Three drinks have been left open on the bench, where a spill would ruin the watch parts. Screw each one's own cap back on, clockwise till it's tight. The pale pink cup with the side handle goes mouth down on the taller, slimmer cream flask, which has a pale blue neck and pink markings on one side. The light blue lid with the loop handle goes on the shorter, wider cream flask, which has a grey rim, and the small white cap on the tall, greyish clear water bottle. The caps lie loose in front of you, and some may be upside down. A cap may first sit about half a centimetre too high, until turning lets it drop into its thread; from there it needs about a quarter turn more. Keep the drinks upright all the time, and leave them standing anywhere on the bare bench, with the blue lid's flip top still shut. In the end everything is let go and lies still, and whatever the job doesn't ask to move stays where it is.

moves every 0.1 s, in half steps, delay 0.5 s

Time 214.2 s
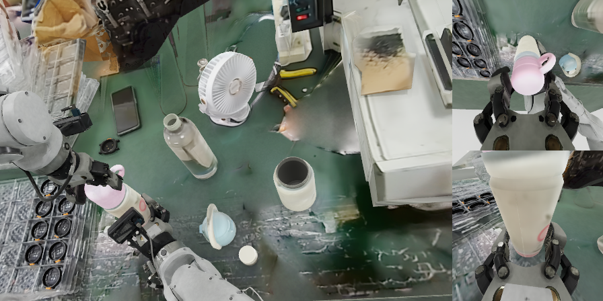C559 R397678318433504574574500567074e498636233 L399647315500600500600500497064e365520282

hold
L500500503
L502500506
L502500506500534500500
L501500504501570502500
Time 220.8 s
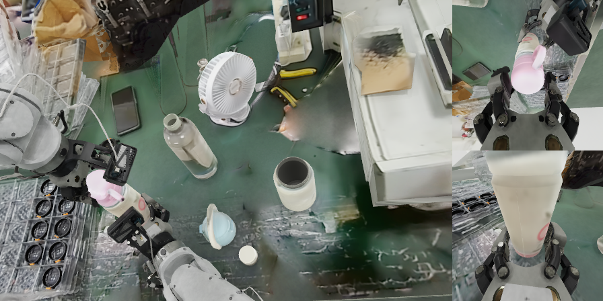C559 R397678318433504574574501567074e499637232 L398646317500600502481502402064e368518282

R530476457503500498500 L503498498
R528458454509500496500 L502498496
R528452448510498497500
R535434453515498493500 L503464498
R544412459521500489500 L502428496
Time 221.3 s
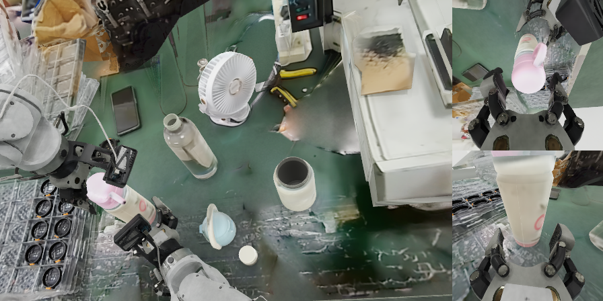C559 R403678312433504574574501567099e506638228 L398646316500600501480501402087e368518281

R554430471514500495500 L520440500503506500500
R563460484 L535472493503512500500
R571480494e560482469 L545488483500516500500
R548484496e538488474 L531494488500512500500
R549488498 L539510488498514501500e515510516
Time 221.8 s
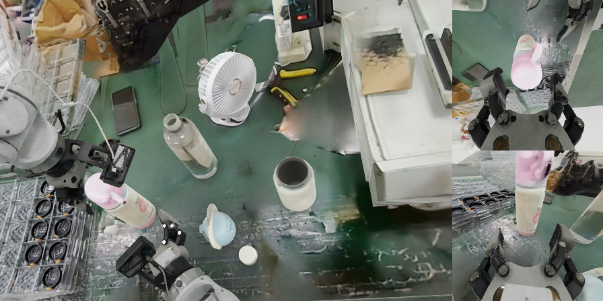C559 R413665301434501575574486566099e522637221 L399639315500600499480499402087e368516279

R560488497500500503500 L555524483498520501500
R573492500497500502500 L565532480500524500500
R550492500 L545522486500516500500
R551492501498500501500 L545522483500516500500
R562492498496500505500 L556528485500520500500
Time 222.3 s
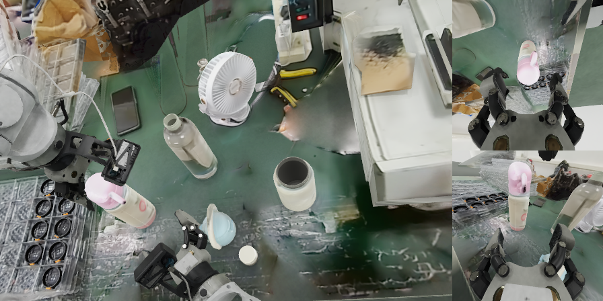C559 R427659298433500574573485566099e537633216 L408636313500600501470501405087e372512277

R574496501 L564532479498522501500
R548496501498500501500 L545524486500514500500e524524522
R548494501497500502500 L545524486500516500500e521528521
R560492499496500505500e532472476 L556528485499520498500
R574496501497502502500e535466473 L565532480500522500500
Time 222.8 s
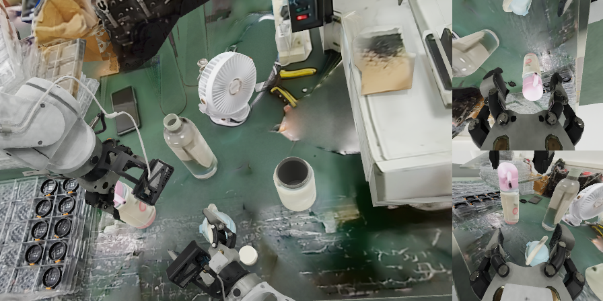C559 R443659297433501574574488567099e548627212 L422642308500600501454501411087e380516283

R551496501 L545524483500516500500
R550494500497500502500 L542528486500516500505
R559494498 L549538488500520500505
R574496501497500502500 L557546482497524500500e541550521
R550496500 L539532485497516500500e525538516
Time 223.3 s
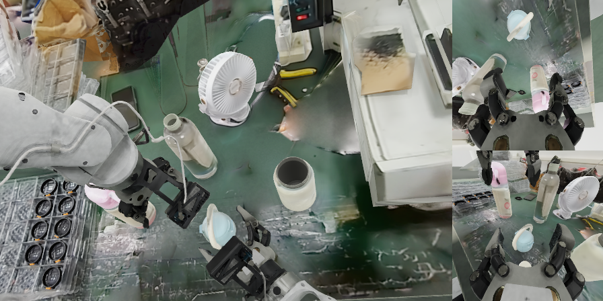C559 R459659297433502574574492567099e557619208 L435649305500600501440501420087e389523288

R551498501498502501500 L520536490500514500500
R560496499495500504500 L508546497500516500500
R570500502 L505552494498514501500
R552498503498502501500 L500540497498510501500
R541498501 L500520497e499520508
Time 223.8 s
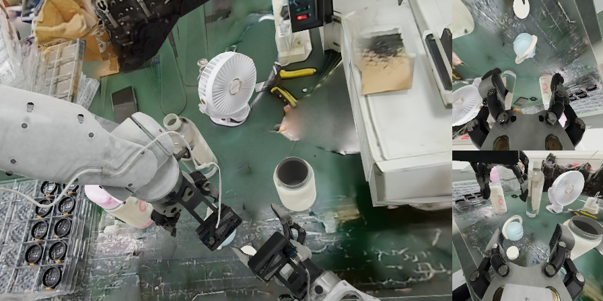C559 R474658297433503574574495567099e564610206 L447657301500600500428500431092e399531291

R534496499498500501500 L497508500
R531498501
R524498502500500503500
R520498503
R517498502
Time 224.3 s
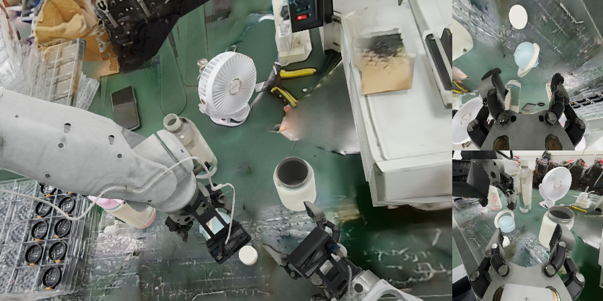C559 R487658296433503574574498567099e569603204 L448666301500600500420500440092e402538294

R516496501498500501500
R514498502
R514496502e501498492
R512496503
R507498502
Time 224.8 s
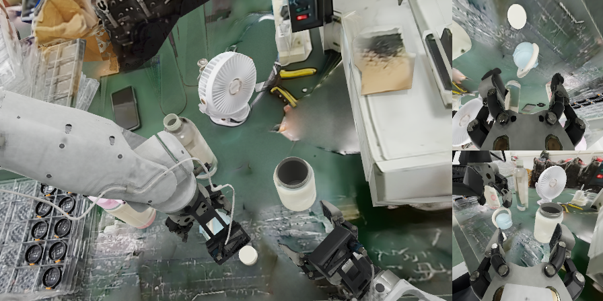C559 R494658296433504574574499567099e570600204 L448666301500600500420500439092e402539294

hold
hold
hold
hold
hold
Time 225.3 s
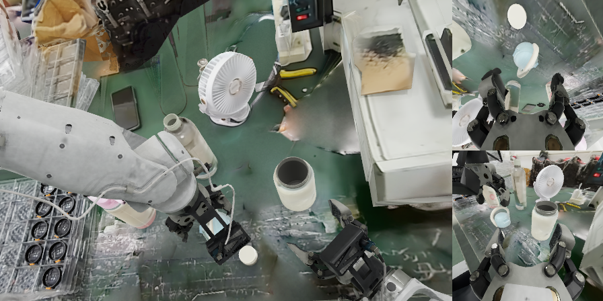C559 R497658296433504574574500567099e570600203 L448666301500600500420500439092e402540295

hold
R502522516498514501500 L504530505
R506546534498526501500 L504558509
R501536522498518501500 L500546503
R500540523500518500500 L496546498
R504556532499528498500 L500558500
R500546523498522501500 L496548495
R497546515498520501500 L498532497e498532507
R499560518499528498500 L500528500e496530505
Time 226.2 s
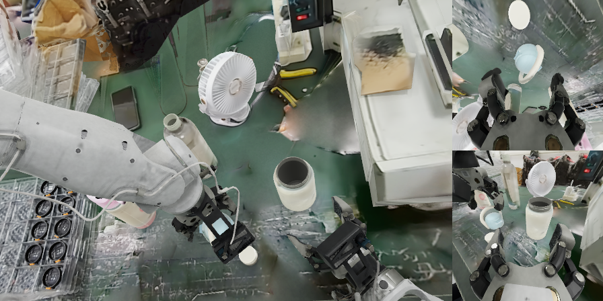C559 R497663300442504581581501558099e567606203 L449673302500600500420500439092e403545296

R494542509500518500500 L499518496500498500460
R494514499 L499506496500498500460
L500500497500500500460
L502500499500500500460
L502500499500500500460
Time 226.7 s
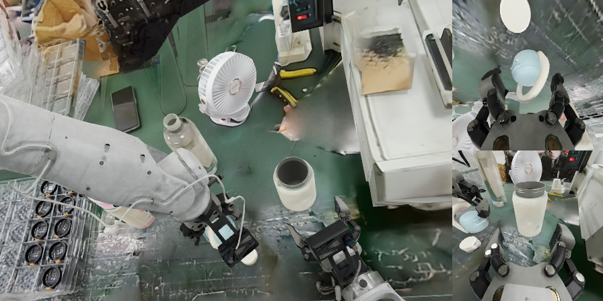C559 R498677307463504593593500537099e559616203 L448683302500600500421500439086e405553297

L502500499500500500460
hold
hold
hold
hold
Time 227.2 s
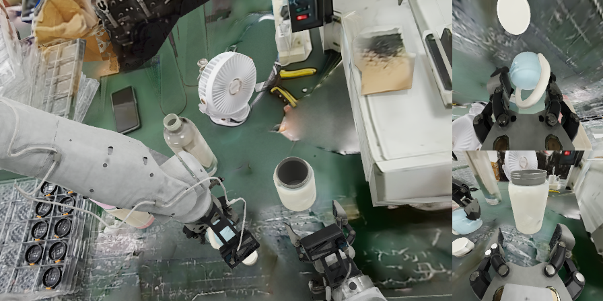C559 R498678307464504593593500536099e556620203 L448684302500600500421500439066e405554297

L502484499
L502468499
L502448516502494503490
L502438532503486508490
L503446533505486506490
L506450544506482508490
L505450552507476512490e505484494
L509460548507480510490e505492496
L521454527504480502490
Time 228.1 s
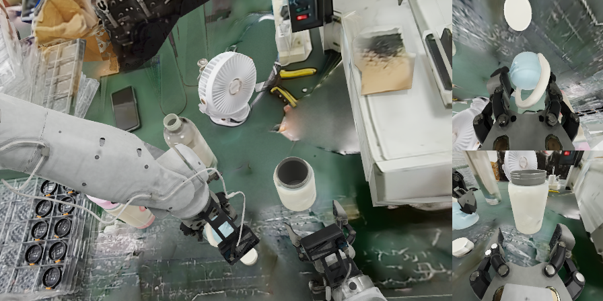C559 R498678307464504593593500536099e556620203 L448675304497600500424498435066e404549297

L528442517503478500490
L530438520504480499490
L537442502502484493490
L543444484500486490490
L546444478499486488490
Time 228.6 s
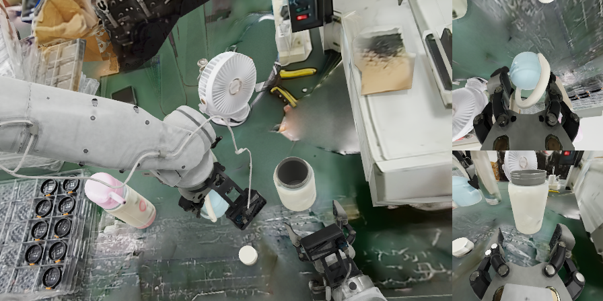C559 R498678307464504593593500536099e556620203 L450665312489599503439495421066e405543295

L529462488501492492490e486486498
L538474496501490494490e497502502
L552478495498484494490
L560478497498484491490
L546484500500488493490
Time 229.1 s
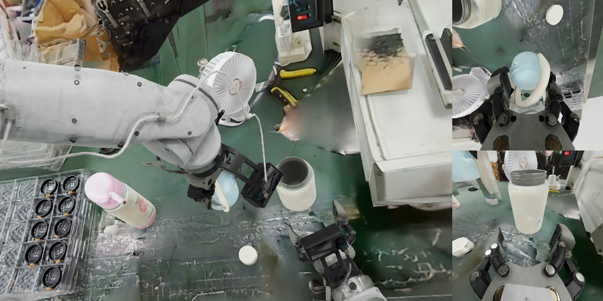C559 R498678307464504593593500536099e556620203 L460650311495600501452499412066e407537292

L535494506500492497490
L530500510500492500490
L527502509500494500490e510530507
L520502507500494500490e504528509
L518502504499494498490
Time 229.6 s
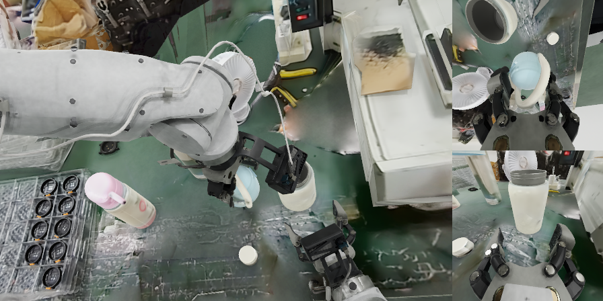C559 R498678307464504593593500536099e556620203 L471645310500600501463501407066e409537292

L516502505
L515502503500496500490
L514502505
L514502505500496500490e500522507
L508500501499456498490e491526512
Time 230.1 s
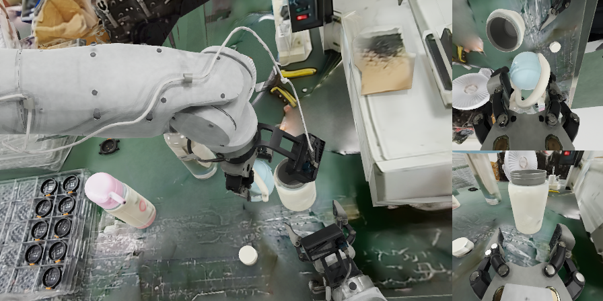C559 R498678307464504593593500536099e556620203 L477645313500600501468501405066e412542292

L506500498498416497490
L498500501499406498490
L498500501500408500490
L499500498500408500490e481532515
L500500497499406498490e478540517
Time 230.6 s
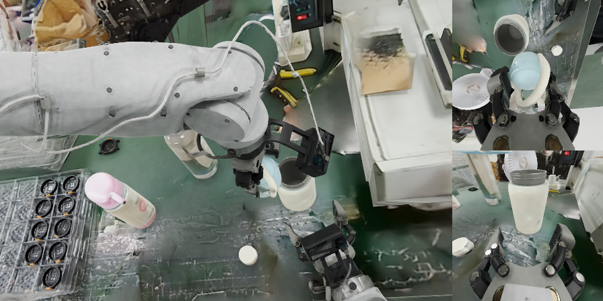C559 R498678307464504593593500536099e556620203 L480645313500600501483501401066e413545293

L502502493495406496490
L502500496499406498490
L502500499499406498490
L502500496499408498490
L497500502501408502490
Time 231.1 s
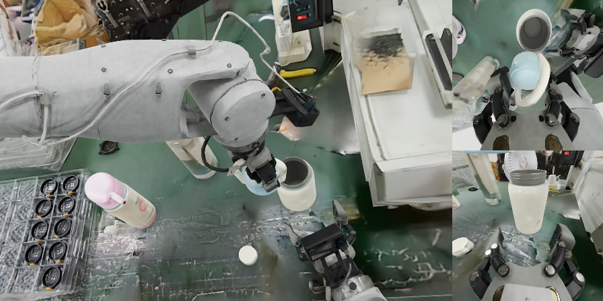C559 R498678307464504593593500536099e556620203 L480645314500600502567501426066e410550295

L491496514506390505490e561404448
L484496522508408507490e547426459
L479496521507428510490e536446468
L477496523507450510490e523464477
L482496519505476506490e512480486
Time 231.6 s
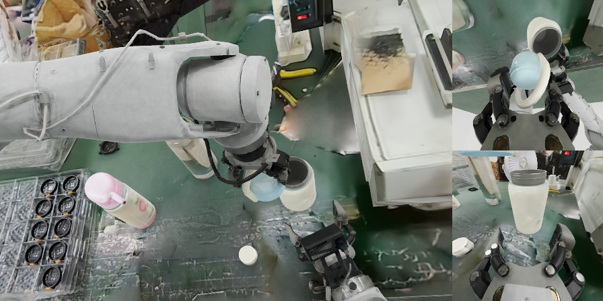C559 R498678307464504593593500536099e556620203 L482646311503600497599497489066e410551295

L490498510
L498500504
L500500503
L500498503
L500498503
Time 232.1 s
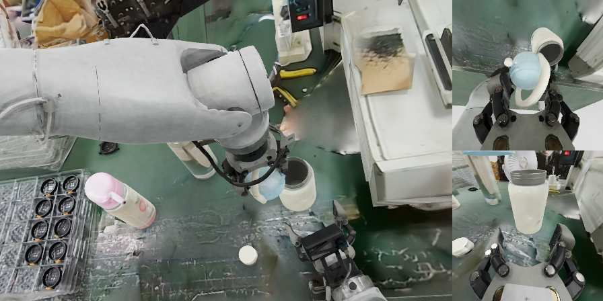C559 R498678307464504593593500536099e556620203 L480645313500600499596500529066e416542290

hold
hold
hold
R491504527
R480506553
R474500565
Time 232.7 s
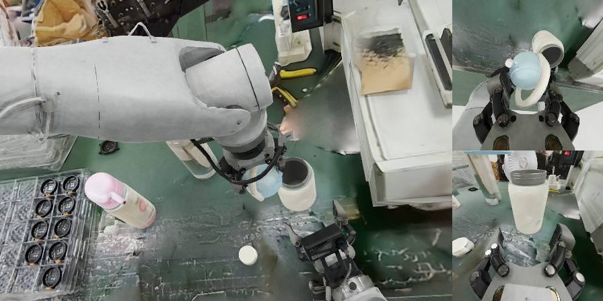C559 R498678307464504593593500536099e555621204 L480645314500600500596500529066e416541290

R473500561
R481500545
R486500531
R492500516498500501460
R495500506498498501460
R496498501500498500460
R497498500500500500460
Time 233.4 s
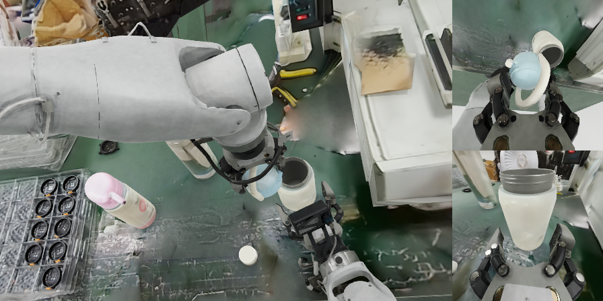C559 R493679320464504593593500536099e551625209 L480645314500600500596500528066e416541290

R497498500501500502460
R497498500501500502460
hold
hold
hold
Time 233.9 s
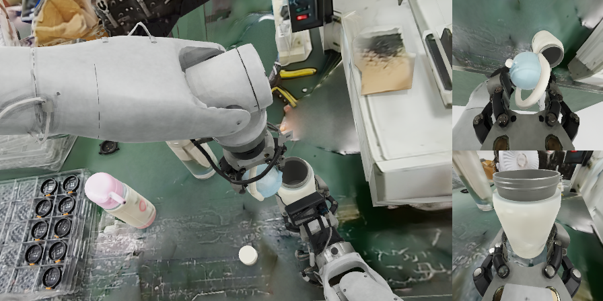C559 R493679322464505593593500536084e549626211 L480645314500600500596500529066e416541290

hold
R498492501
R498486501
R486478495
R477476493
R461482485
R459492483
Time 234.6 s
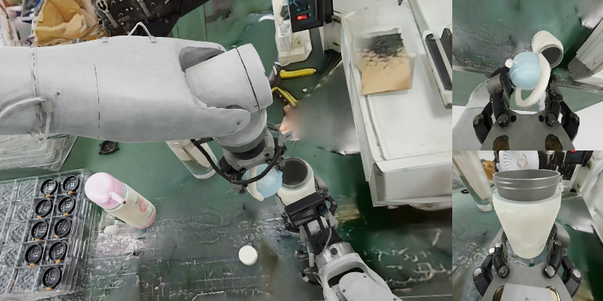C559 R492679322464505593593500536084e549626211 L480645314500600500596500529066e416541290

R459498486
R467496490
R474496492
R486496495
R490500497
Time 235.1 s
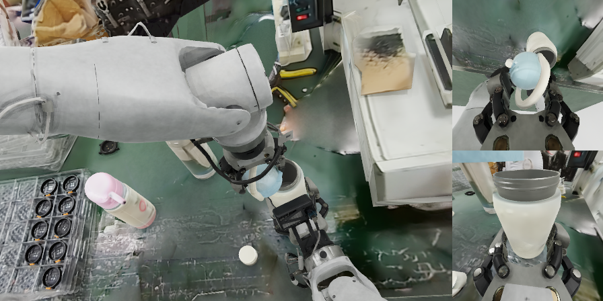C559 R485676319464505593593500536084e549626210 L480645314500600500596500529066e416541290

R493506498
R492510499
R494510499
R494504499e490506493
R498504501e491506492
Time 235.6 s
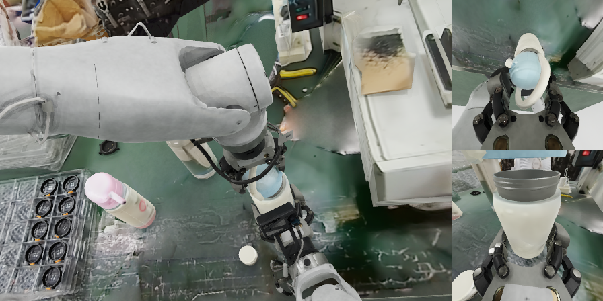C559 R480676317464505593593500536084e546628209 L480645314500600500596500529066e416541290

R502506503
R504502502
hold
hold
hold
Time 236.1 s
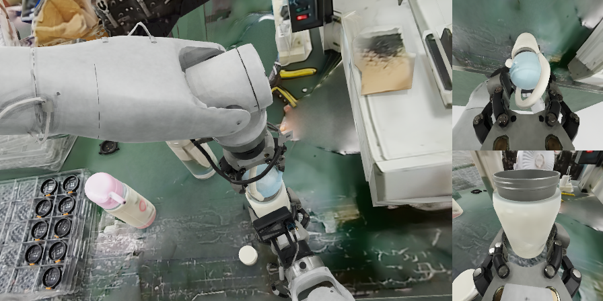C559 R478679316463505593593501537084e544629209 L480645314500600500596500529066e416541290

R504500502
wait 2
L496514501
L492524499
L492522496
L495516496e517494489
L499514498e520492487
L496510505
L498508504
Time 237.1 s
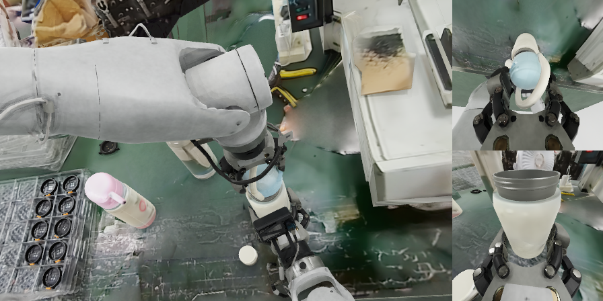C559 R478679316464504593593500537084e543630209 L479647314500600500596500528066e417541290

L501508502
L500510500
L500510500
L499510498e511500494
L499510498e512498493
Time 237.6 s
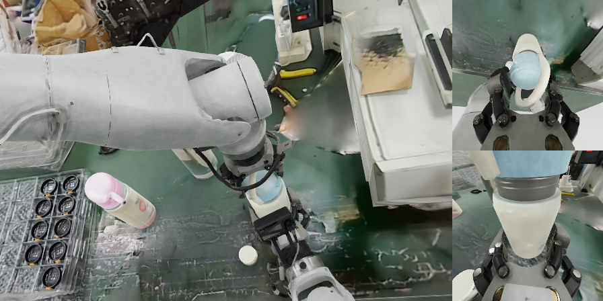C559 R478679317464504593593500536084e543630209 L479650314500600500596500528066e419541289

L500506500
L500506500
L500506500
L499506498
L499506498
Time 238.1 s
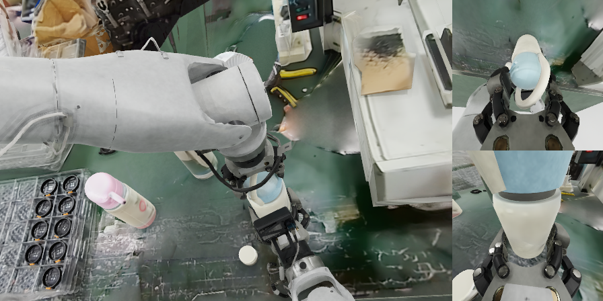C559 R478679317464504593593500536084e543630209 L479652314500600500596500528066e420542288

L499506498500520500490
L499504498500540500490
L499502498500524500490
hold
hold
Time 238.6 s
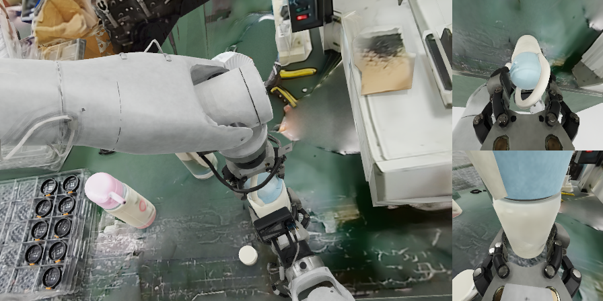C559 R478679317464504593593500536084e543630209 L479653314500600500596500528066e421542288

hold
L499500498498528501506
L499500498498554501500
L499500498501560502500
L498500501501560502500e494506505
